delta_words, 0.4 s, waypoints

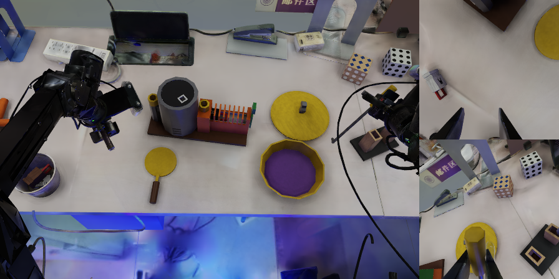R 368 623 431, 1 54 84, 87 41 -28, 15. L -235 726 430, 2 96 29, 45 25 -86, 39. Camera 840, 1 88 47, 100 -1 0

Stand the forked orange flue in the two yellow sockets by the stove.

R right 23 up 15 near 4 tipaway 12 ccw 18 tipright 11 close 15 L left 115 down 25 away 23 tipnear 10 cw 10 tipleft 14 close 1
